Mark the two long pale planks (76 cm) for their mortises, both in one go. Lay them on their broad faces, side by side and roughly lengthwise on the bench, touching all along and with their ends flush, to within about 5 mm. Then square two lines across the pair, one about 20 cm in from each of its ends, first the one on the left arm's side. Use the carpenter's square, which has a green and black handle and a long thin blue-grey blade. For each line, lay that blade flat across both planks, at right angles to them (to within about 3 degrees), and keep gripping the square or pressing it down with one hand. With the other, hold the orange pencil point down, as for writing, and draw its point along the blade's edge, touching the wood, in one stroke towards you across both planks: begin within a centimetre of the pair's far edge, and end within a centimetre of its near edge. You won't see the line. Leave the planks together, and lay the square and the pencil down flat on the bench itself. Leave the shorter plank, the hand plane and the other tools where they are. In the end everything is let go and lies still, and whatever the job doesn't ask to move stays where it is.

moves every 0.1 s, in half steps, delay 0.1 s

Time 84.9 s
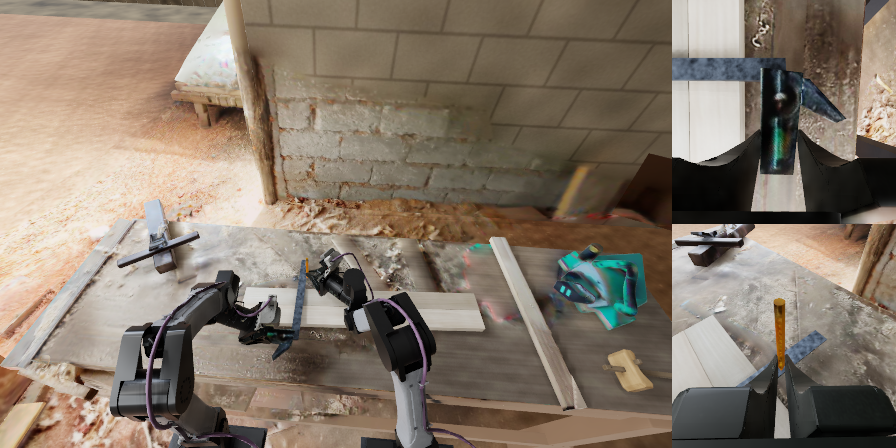C548 R481697378424507565565507576007 L460707331574568499499500400037

R501514480498494498494 L500516494
R501514480498494498494 L500516496
R501514480498494496494 L500518494
R501514480498494496494 L499520492
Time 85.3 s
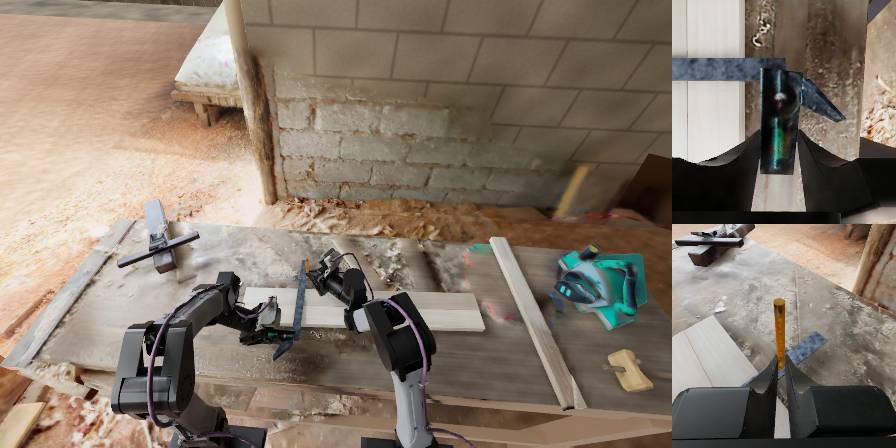C548 R481697378424507565565507576007 L460708331574567500499500400037

R499508484500494498494 L499522490
R499506486 L497524490494500504490
R499506486 L495526488494500504490
R501506488 L495528488492500505490
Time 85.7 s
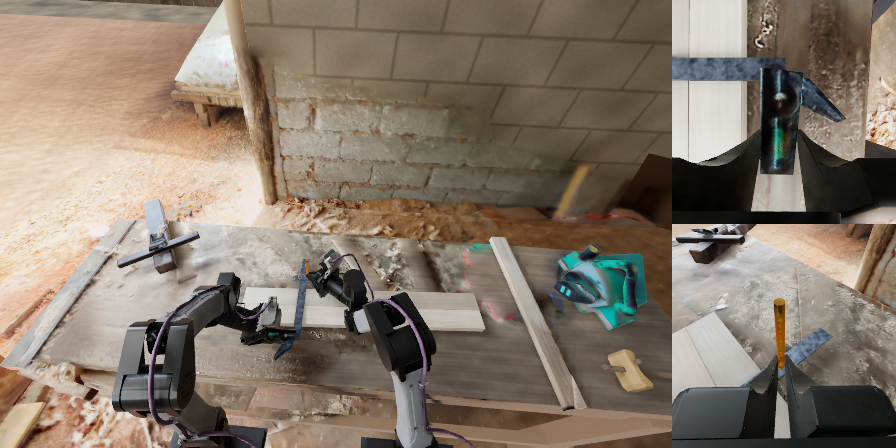C548 R481698377424508564565507576007 L461709332575566501500502400037

R501508488 L493528486492500505490
R501506488 L493530486492500505490
R501508488 L493530484492500505490
R501508488 L491530483491500507490
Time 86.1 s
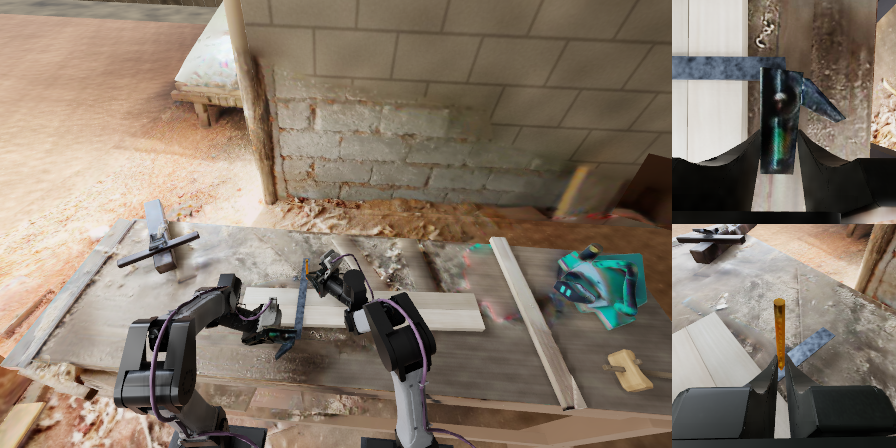C548 R481698377423508564564507576007 L461710332576565501499502400037

R501508488 L491532483491500507490
R501508488 L500500500500500500490
R501508488 L500500500
R501506490
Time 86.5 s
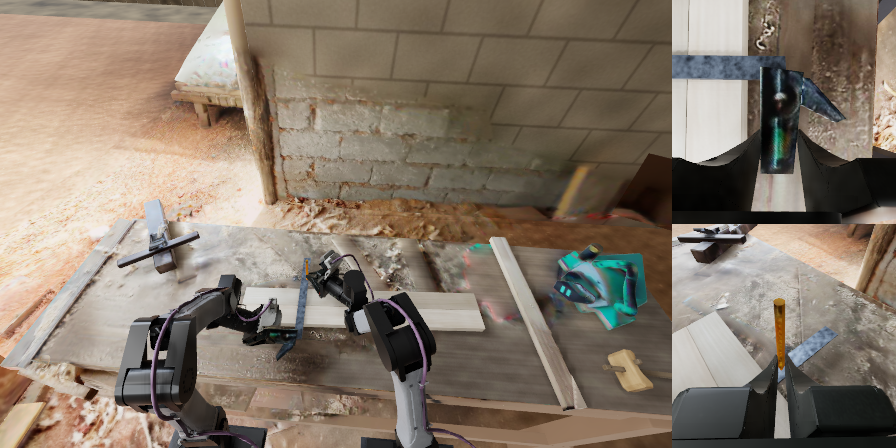C548 R481698377423508563564507577007 L462711332577564501500503400037

R500502494
hold
hold
hold
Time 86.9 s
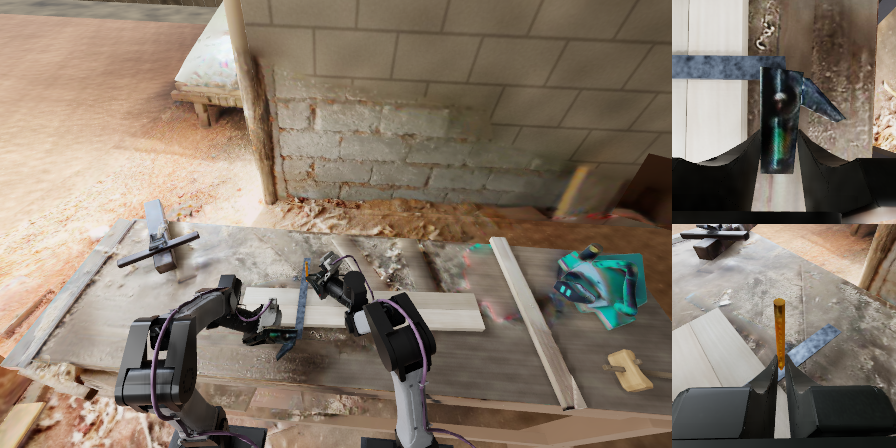C548 R481699376422508562563507577007 L462711332577564501500503400037

R506502500500500498494
R512506501498498498494
R516508501496498498494
R514510499494498498494
R520510501492498499494
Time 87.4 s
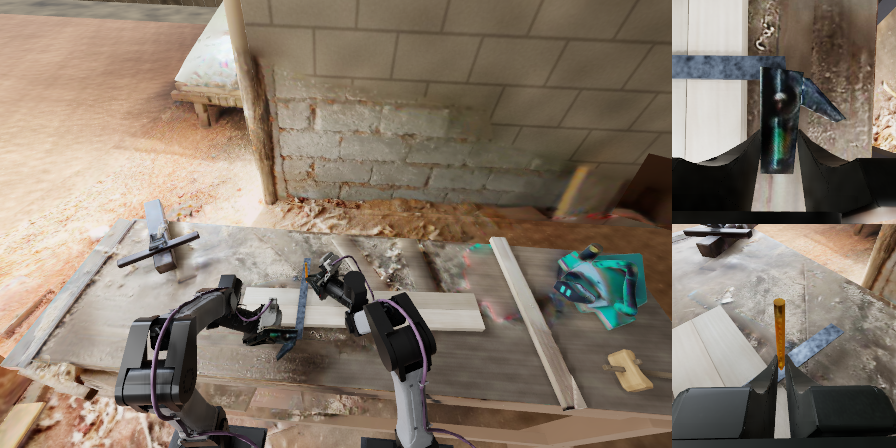C548 R481700375421509561561507579007 L462711332577564501500502400037

R522510501492498499494
R522510501492498499494
R520508501494498500494
R514510499492498499494
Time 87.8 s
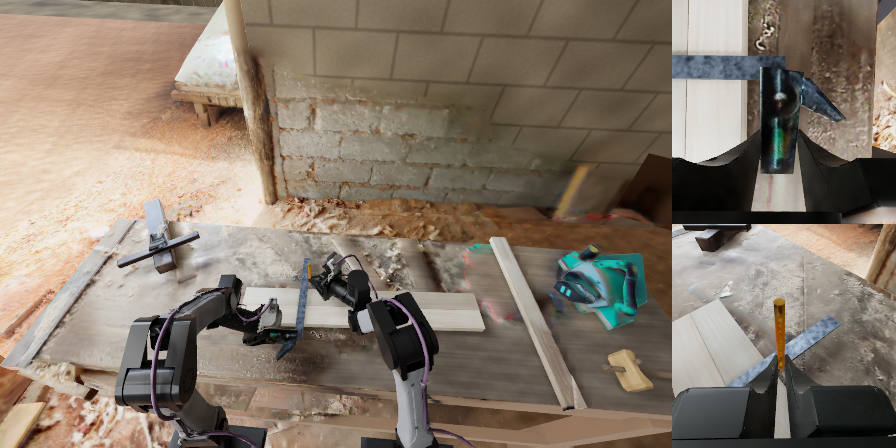C548 R484701375421511560561509579007 L462711332577564501500502400037

R512516497490500497494
R508514499492500497494
R508512499492502497494
R510514499490502497494
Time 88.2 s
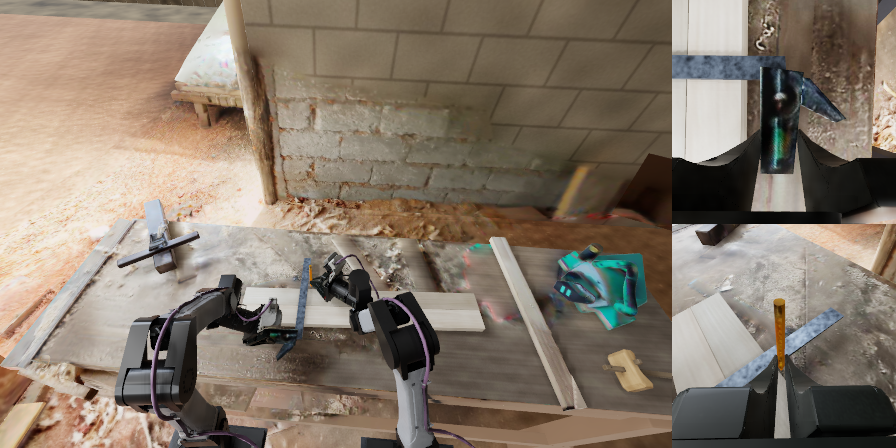C548 R484703374420514558560512579007 L462711332577564501500502400037

R508512501492502497494
R508510501494502498494
R510512501492502497494
R510510501492502497494
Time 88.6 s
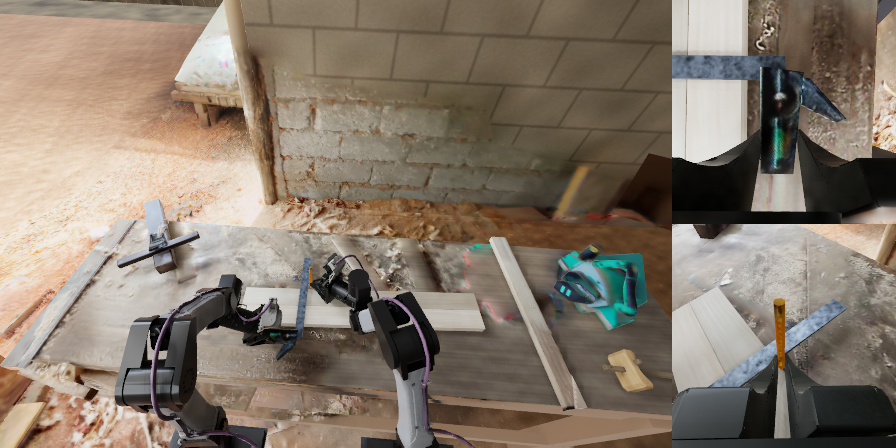C548 R485705374420518558560514579007 L462711332577564501499502400037

R510510501492502497494
R500500500500500500494
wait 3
R502492504504500502494
R499480508510500503494
R499472510514500505494
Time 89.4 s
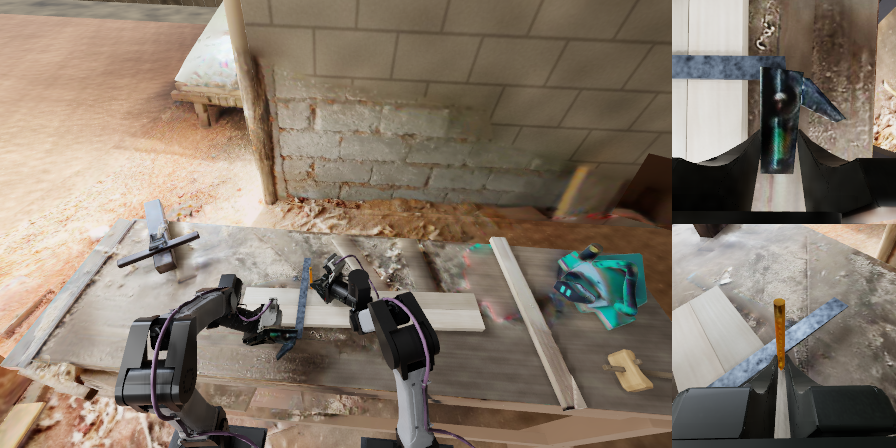C548 R484705374420517558560513579007 L462711333577564501499503400037

R499470510516500505494
R500478506510500503494
R500492502
hold
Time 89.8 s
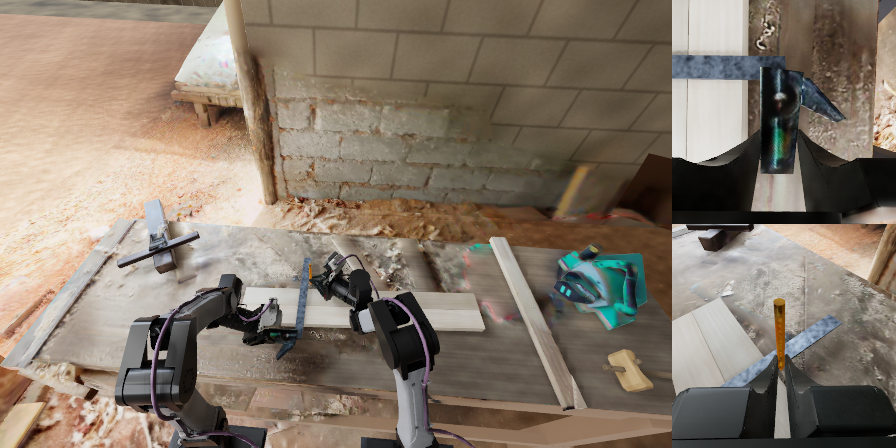C548 R484701375420511559559509580007 L462711333577564501499503400037

R502496502
R502496502
R500496502
hold
R502496502
R502496502
R502496502
hold
R500496502
hold
R500496502
R500496502
R500496502
hold
R500496502
R500496502
R500496502
R500496502
R500496502
R500496502
R500496502
R500496502
R496500500
R492504499498502500494
R490508497496504498494
R494508500
R490510497496504498494
R488510497496504498494
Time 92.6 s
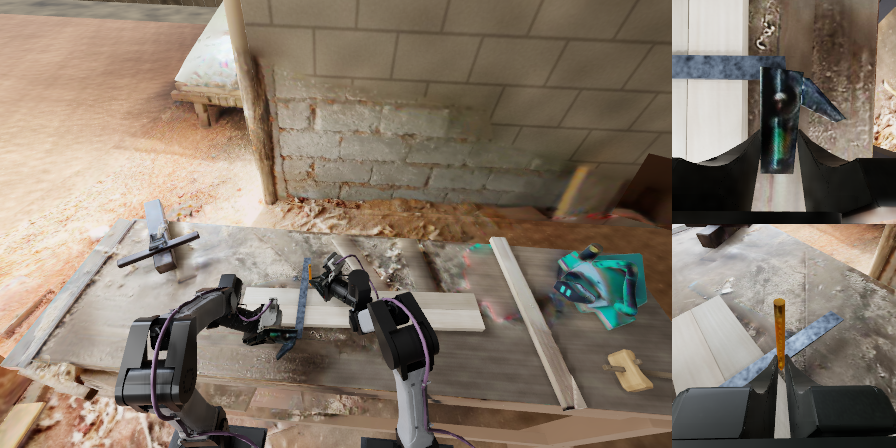C548 R484702375420513559560510579007 L462711333577564501499503400037

R486512495494504498494
R488510495496504498494
R492512497494504498494
R498516496492504497494
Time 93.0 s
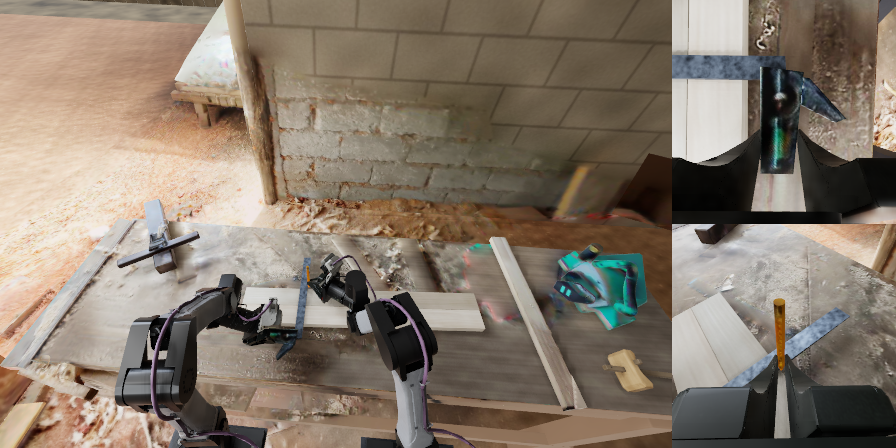C548 R482704374421515559560511579007 L462711333577564501499503400037

R498514498494502498494
R498512496494502498494
R498516496492502497494
R498512496494502498494
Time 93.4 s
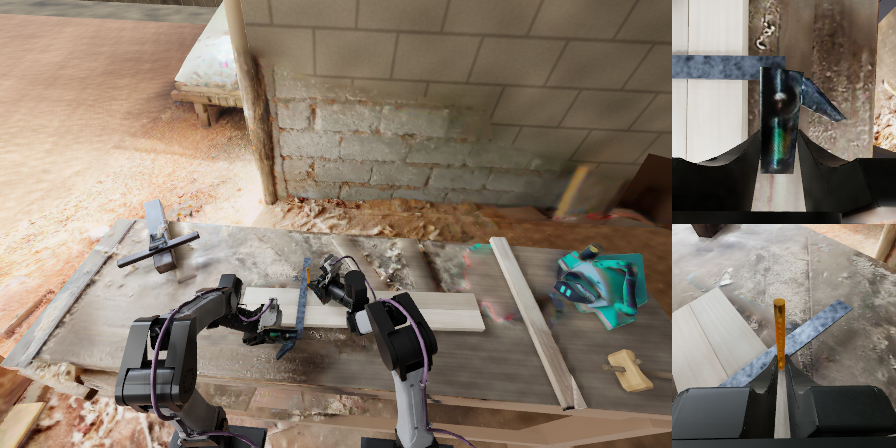C548 R482706373421518559561513578007 L462711333577564501499503400037

R498516494492502497494
R500500500500500500494
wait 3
R497514490494500498494
R493526480490500495494
R492530471488500495494
R490532461486498495494
R492530445488500495494
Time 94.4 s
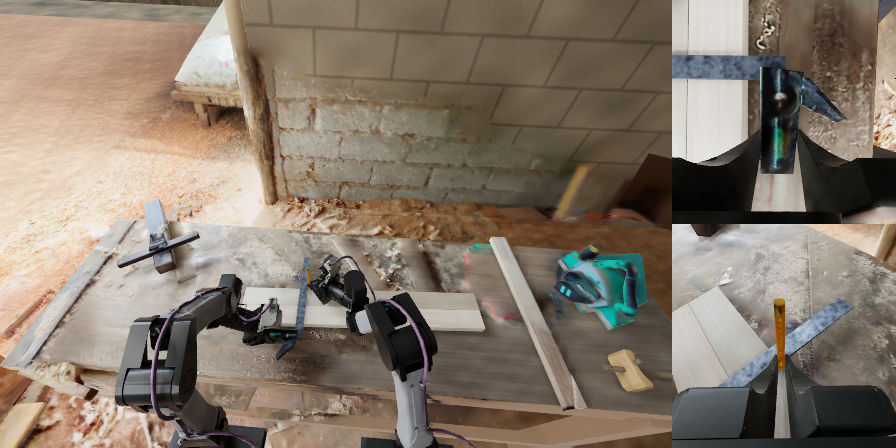C548 R482706373421519559561513578007 L462711333577564501499503400037

R494528433490500497494
R496528412490500497494
R497526398490502497494
R497528390488502497494
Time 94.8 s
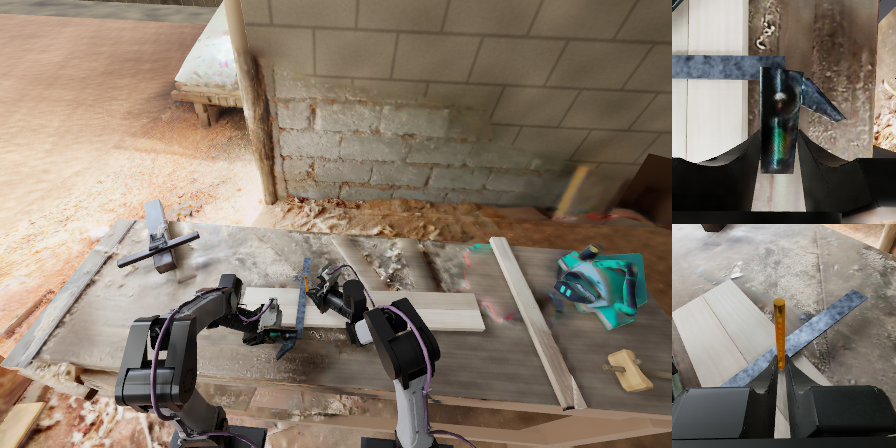C548 R482706364421519559561512578007 L462711333577564501499503400037

R499530390486502497494
R500530406486500497494
R501530422486500497494
R502528440486500497494
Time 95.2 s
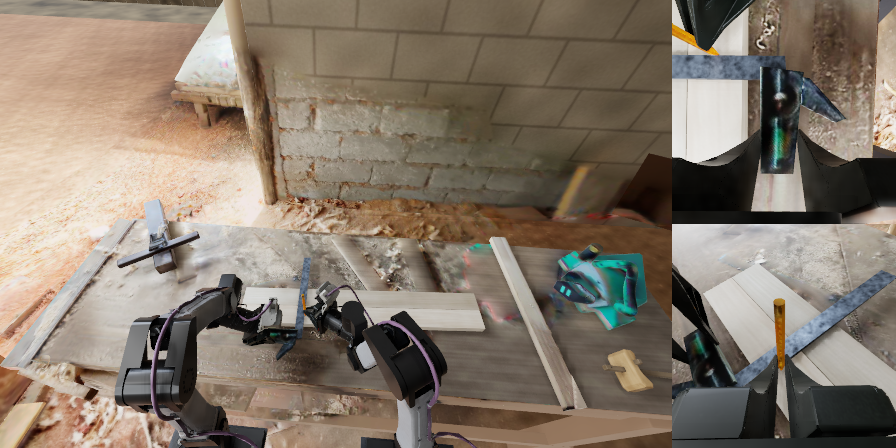C548 R481706349421519559561511578007 L462711333577564501499503400037

R503526446486500497494
R503524450488502499494
R503520450490502499494
R503518454490502499494
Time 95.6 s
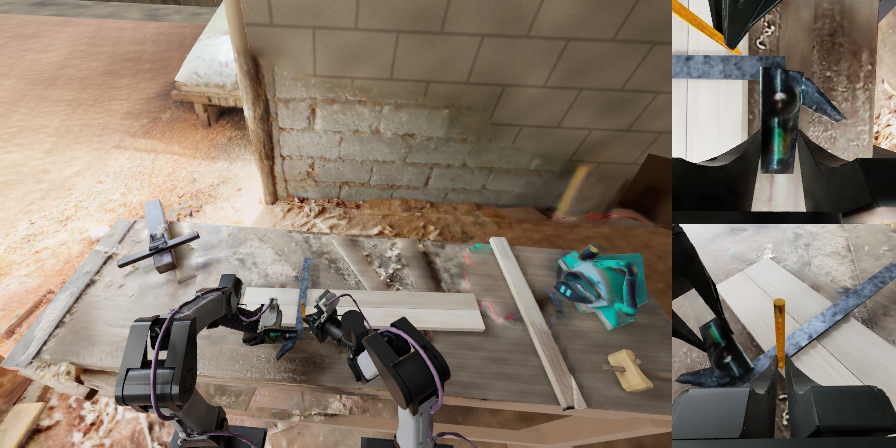C548 R481707343421520558561511579007 L462711333577564501499503400037

R500502464496502502494
R503474484505504508494
R506456496511504511494
R518436503513502513494
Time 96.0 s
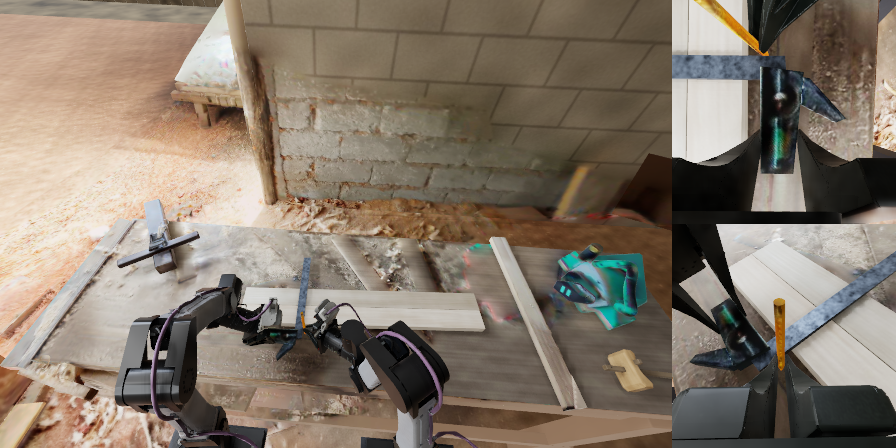C548 R481708338421521557560512579007 L462711333577564501499503400037

R528424504513502511494
R534420502509502509494
R532428496502500504494
R521454491
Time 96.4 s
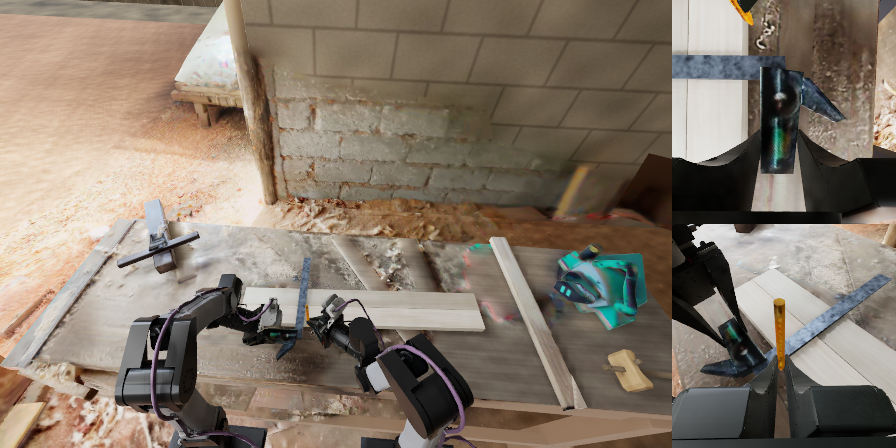C548 R485698339422515560562510578007 L462711333577564501499503400037

R509470493
R502492494
R502500494
R502498496
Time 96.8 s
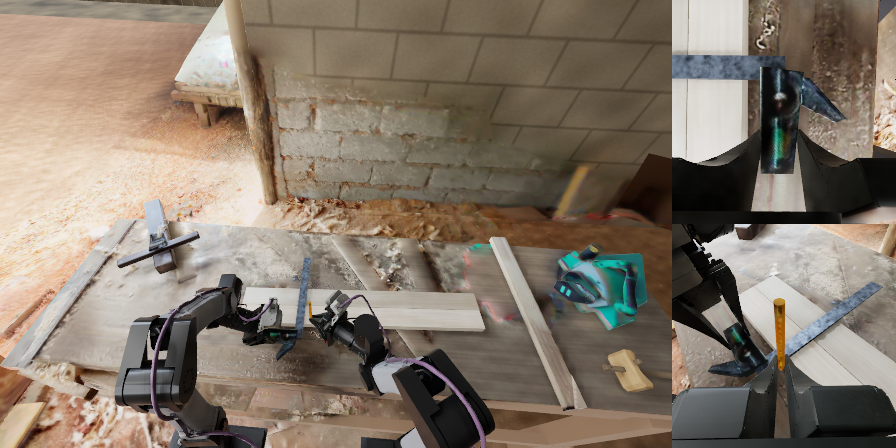C548 R487693339421514560561510578007 L462711333577564501499503400037

R502498496
R502498496
R502498496
R502498496
R502498496
R502498496
R502498496
R504498496
R502498496
hold
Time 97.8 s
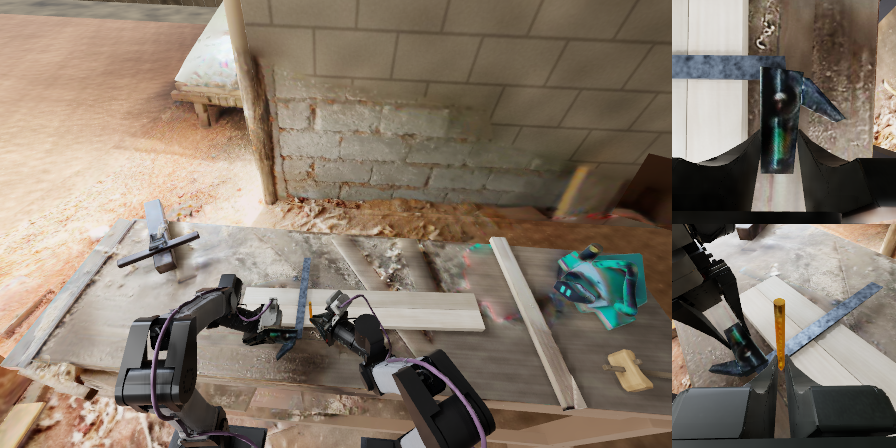C548 R487693339421514559561510579007 L462711333577564501499503400037

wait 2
R515490523502504500494 L499476516512500499490
R529480548506508500494 L500452532524500500490
R561472584510516501494 L500430528522500499490
R579466607514520499494 L507412520518500495490
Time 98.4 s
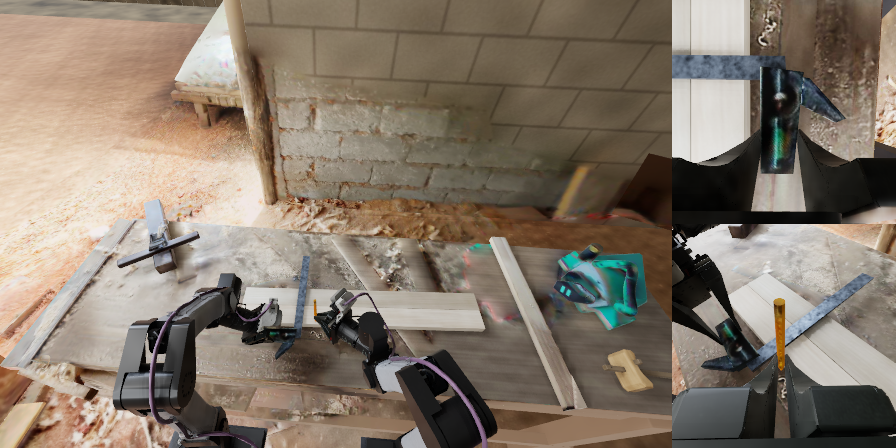C548 R491693342423514563564511576007 L461709333575567503499506400037

R603478611510522495494 L519404513512500493490
R612494603507520492494 L530402508511502491490
R620494592507520492494 L568418502507500490490
R625494586507518492494 L606436497505500490490
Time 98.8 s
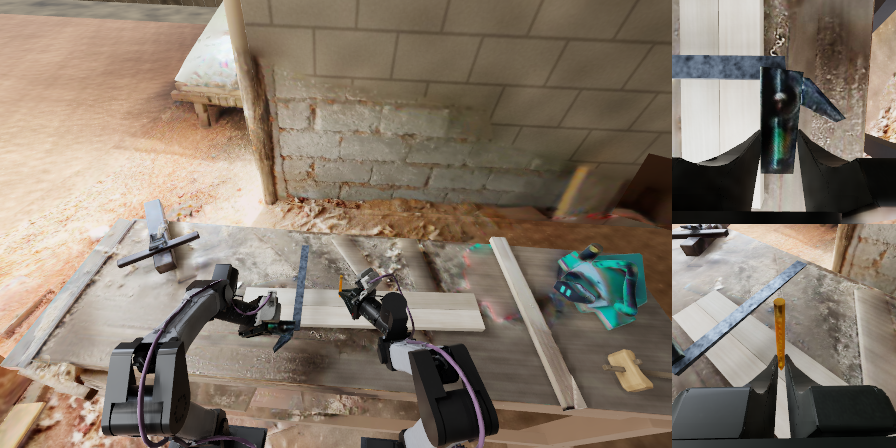C548 R510689360435512575576507565007 L462698334574567506499510401037

R633494575507518492494 L635466487493498491490
R638494567507518492494 L640494473478492495490
R641498553505518492494 L640504471472488498490
R642500543505516492494 L638504475470486500490
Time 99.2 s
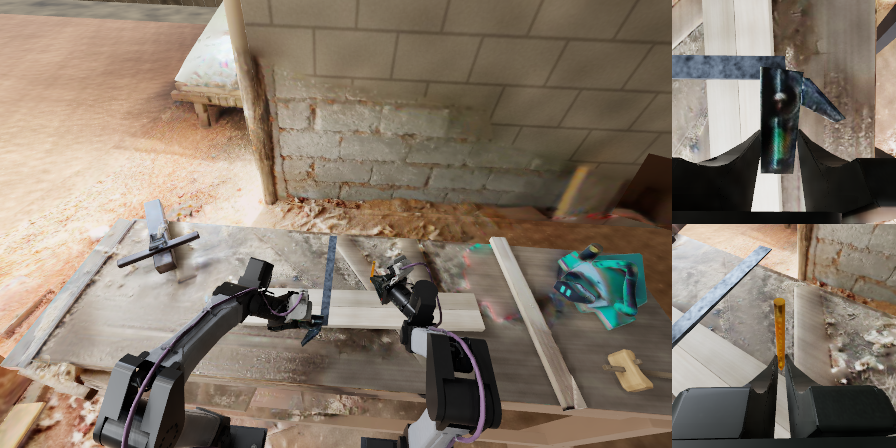C548 R535688371447513584585504553007 L484692335575566507494517402037

R638504531503516492494 L637504483474486502490
R635506523502514494494 L641496495480484505490
R615514515502512494494 L644484501488486503490
R600522510502510496494 L646482503492488501490
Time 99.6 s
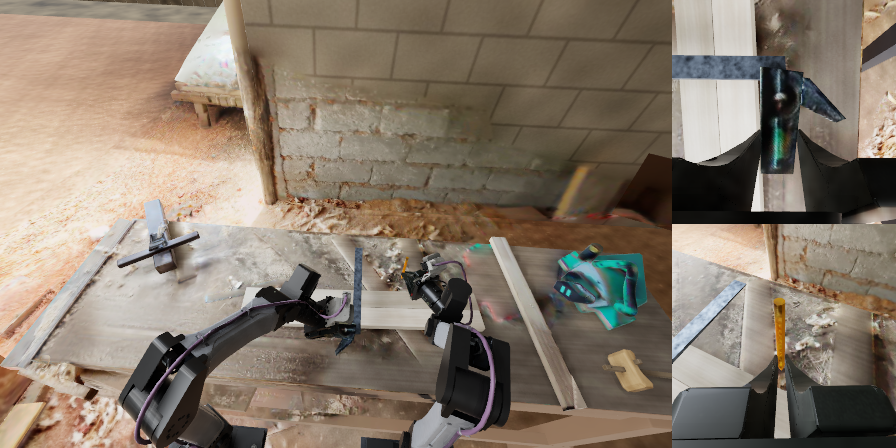C548 R560688375459514590591502541007 L507694331572570502495507400037

R572538507500504496494 L642486501492488503490
R558546508500502496494 L640490501494488506490
R534544508 L630492500496490504490
R517540509 L618496498496492504490
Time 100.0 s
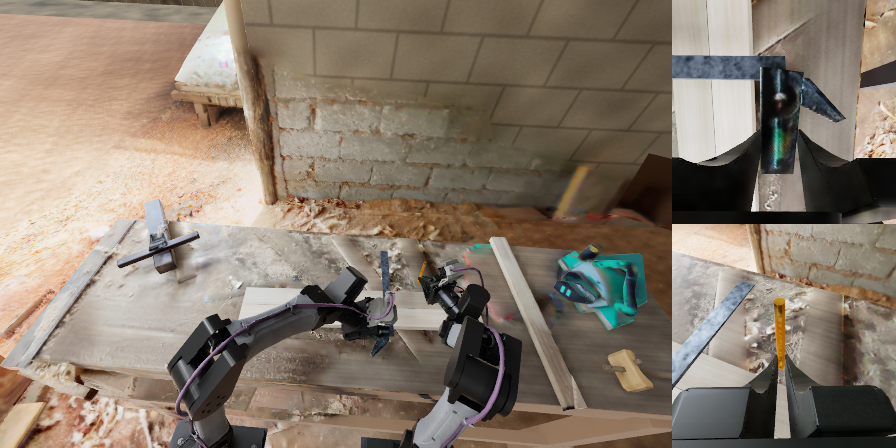C548 R573694374464515592593502536007 L530694330569573501498504400037

R507524510 L594508500496492504490
R505516510 L576518501498494504490
R505510508 L556528502498494502490
R507508510 L544534501
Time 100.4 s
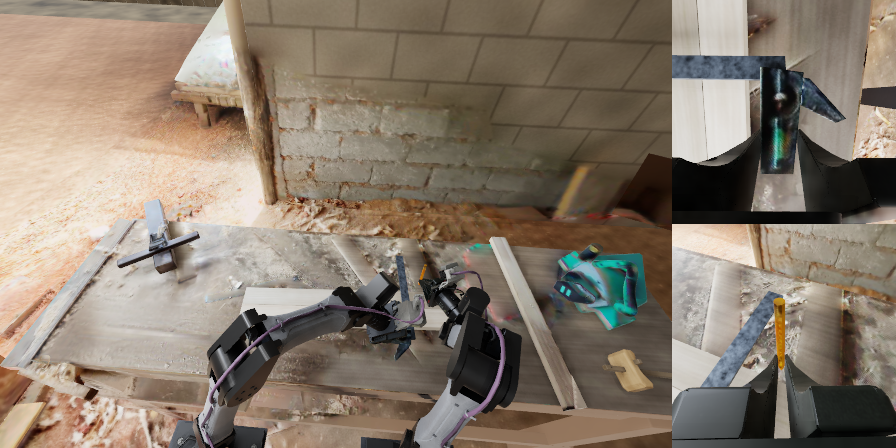C548 R573697374463515592593501537007 L544698329565576501500501400037

R507508510 L538530502
R507508510 L534524502
R507508510 L526510502
R507508510 L520502499
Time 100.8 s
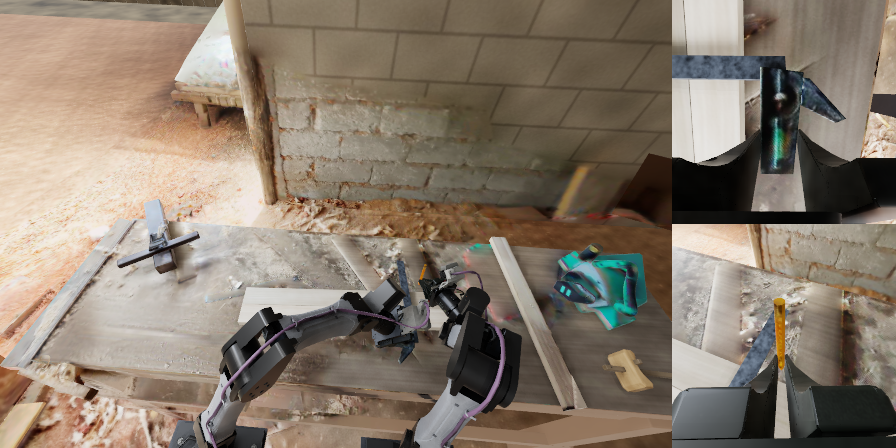C548 R573697374463515592593501537007 L547705329564577502502501400037

R505506508 L518496499
R504500506 L518494499
R504498504 L516494499
R502498504 L518494499
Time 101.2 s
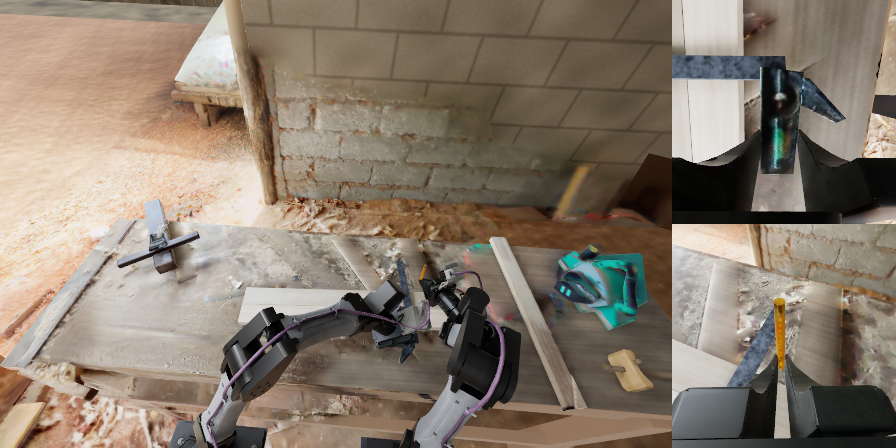C548 R574698375463515592593500537007 L548705329564577502502500400037

R502498504 L518494499
L518494499
L516494499
L518494499
L514494499
L514494501
L514492501
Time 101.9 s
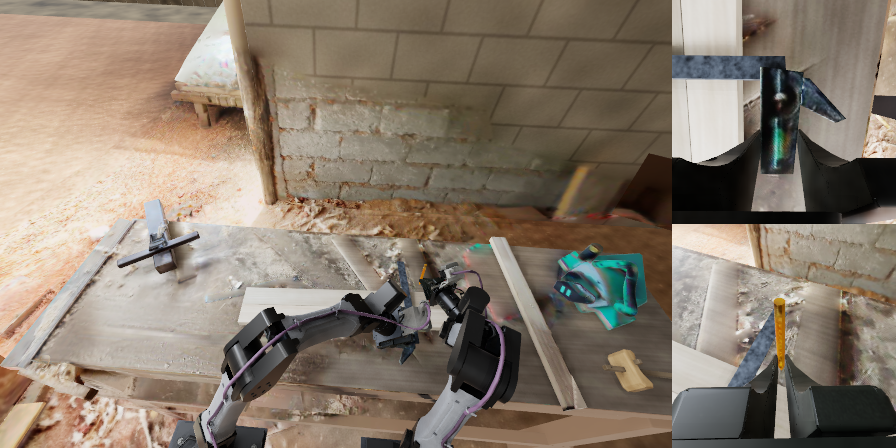C548 R574698375463514592593500537007 L548705329564576502502501400037

L514494501
L514494501
L514494501
L514494501
L514494501
L512492501
L508492501
L506494500
